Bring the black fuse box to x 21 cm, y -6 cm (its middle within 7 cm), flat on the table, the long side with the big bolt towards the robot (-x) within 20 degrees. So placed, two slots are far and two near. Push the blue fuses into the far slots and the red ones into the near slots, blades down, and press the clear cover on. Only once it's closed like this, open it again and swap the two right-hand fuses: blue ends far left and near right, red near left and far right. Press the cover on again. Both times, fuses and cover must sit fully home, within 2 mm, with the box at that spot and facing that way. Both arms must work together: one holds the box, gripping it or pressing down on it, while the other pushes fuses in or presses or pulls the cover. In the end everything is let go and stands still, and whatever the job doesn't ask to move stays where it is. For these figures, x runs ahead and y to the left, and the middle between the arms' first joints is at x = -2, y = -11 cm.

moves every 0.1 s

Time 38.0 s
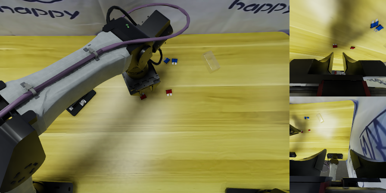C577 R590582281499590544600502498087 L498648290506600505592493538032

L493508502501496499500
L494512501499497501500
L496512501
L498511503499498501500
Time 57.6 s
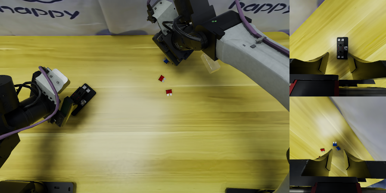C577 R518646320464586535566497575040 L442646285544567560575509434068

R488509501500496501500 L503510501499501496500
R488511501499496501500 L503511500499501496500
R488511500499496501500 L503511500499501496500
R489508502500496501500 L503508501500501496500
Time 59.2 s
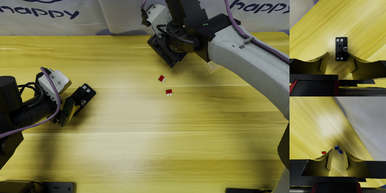C577 R514650320462586533563499577040 L443650285547566559575505434068

L499501498
L499501498
L500502498
L500501498
L500501498
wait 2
R500503500499501500500 L501503497
R500506500499502499500 L503504496498500500500
R499508499498504499500 L505505495
R498508500498505499500 L505505496498500501500
R498507500499506499500 L506506496
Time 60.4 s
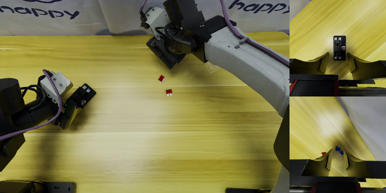C577 R513653319462587531564500577040 L444651283548567557575503434068

R500504502500505499500 L503504498
R502501502500505499500 L500502501
R504501503500504499500 L499501503
R504501502500504499500 L499500503
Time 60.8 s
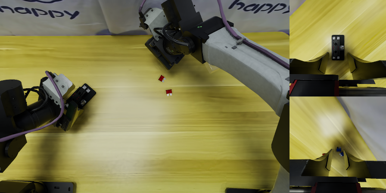C577 R513653319462587531564501576040 L444652282548568556575502433068

R504501502500504499500 L499500503
R504500503500504499500 L499500503
R504500502500503499500 L500500503
R503500502 L500500503
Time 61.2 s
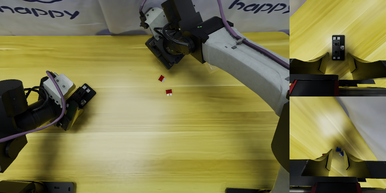C577 R513653319463587532566501575040 L444652283547568556575503434068

R503500502 L500500502
R502500501
hold
hold
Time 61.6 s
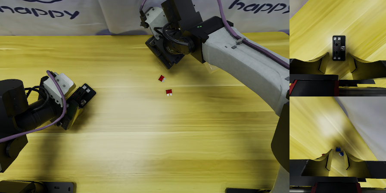C577 R513653319464587532567500574040 L444652283546568557575504434068

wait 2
R500502499 L500503498498500500500
R501504499 L500506497497500500500
R501505498499500499500 L500507496496500500500
R501507498 L500507497496500500500
R501508498 L500506497496500500500
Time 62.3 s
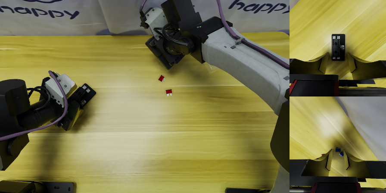C577 R513654319464588532567500574040 L444654282546570554575502434068

R501508498499500499500 L500505497497500500500
R501507498 L500504498
R501506498 L500503498
R501505498 L500503498
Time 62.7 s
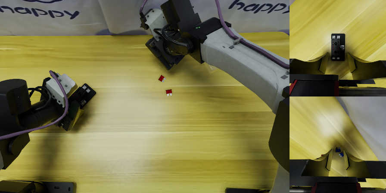C577 R513655319465588532567500574040 L444655282546570554575501434068

R501504498 L500503497
R502504498 L499503497
R502504498 L500503497
R501504498 L500503497
R501504497 L499503497
R501504497 L499503497
R502504497 L500503497
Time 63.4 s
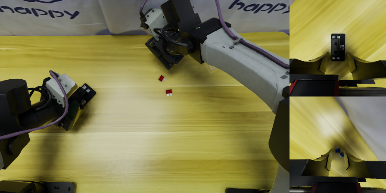C577 R513655319465588532567500574040 L444655282546570554575501434068

R502504497 L500503497
R502503498 L500503497
R501502499 L500503497
L500503497
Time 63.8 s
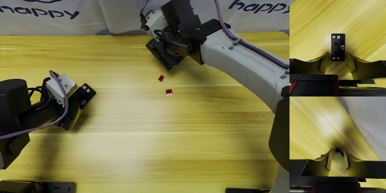C577 R514656319465588531567500574040 L444655282546570554575501434068

L500503497
L499503497
R500500500499500500467 L500503497498500500466
R500500500499500500467 L500503497498500500466
R499500499499500500481 L499502498498500501478
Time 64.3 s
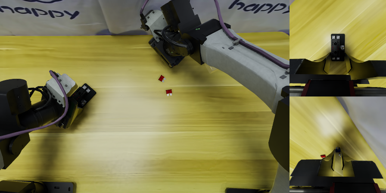C577 R514656319465588532567500574018 L445655282547570554575500434050

R499500498499499500491 L498502497498500501485
R499500499499500500491 L498502497498500501485
R500500499499500500491 L498502497498500501485
L498502497
L499502497
L498502497
L498502497
L498502497
L498502497
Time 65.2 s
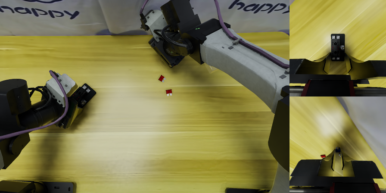C577 R514656319465588532567500574018 L445655282547570554575500434050

L498502497
L498502497
R498485501502500502490 L499497500500500501490
R497470504505500504490 L499492502503500500490
R495456506508500505490 L499487504505500500490
R495455506508499505490 L499487504505500500490
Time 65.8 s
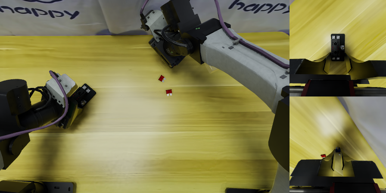C577 R514655319466589531567500574018 L444655282547570554575500434050

R499447507511493504490 L499478507509500500490
R504442508513487502490 L500471512512500499490
R507449504512480499490 L500466513514500499490
R509458501511476497490 L500465514515500499490
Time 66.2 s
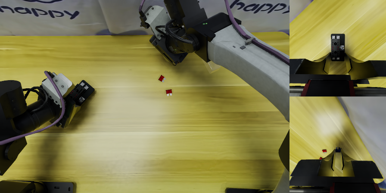C577 R515648318463588531559496581018 L445650284547565559576505435050

R512467499509473495490 L500468512514500499490
R513473496508471494490 L500469511513500499490
R512472496508470495490 L504471510511502499490
R511472496508470496490 L508470511511504500490
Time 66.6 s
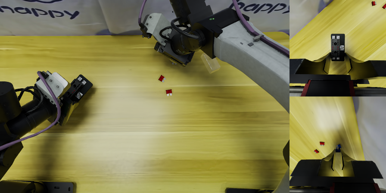C577 R519648316463590522537492593017 L445644285548560564575510435050

R509472496507469497490 L519469512510509500490
R509471495507469498490 L529465515511513500490
R508472494507469499490 L538465518509517500490
R508475493506469499490 L544468520507519500490
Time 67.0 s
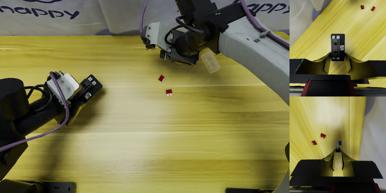C577 R523647313463592513511491599017 L453642285555560558566512426050

R505475495506476501490 L533474517506514500490
R503475495506476502490 L535478513505515499490
R504476494505475502490 L539479511504516499490
R503476495505479503490 L537478512504515498490
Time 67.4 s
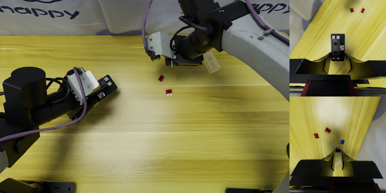C577 R524647311463593505489491599017 L463643286561563548555511417050

R503477495505478503490 L541478510505516498490
R503480493504477504490 L543480507504517498490
R502480493504480504490 L540481506504516498490
R502480493503479504490 L542483505503516497490
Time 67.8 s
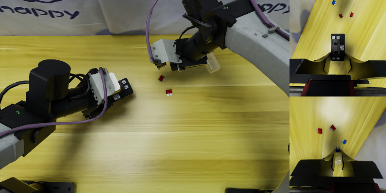C577 R526646309462592498472490595017 L474643285566566537542510410050

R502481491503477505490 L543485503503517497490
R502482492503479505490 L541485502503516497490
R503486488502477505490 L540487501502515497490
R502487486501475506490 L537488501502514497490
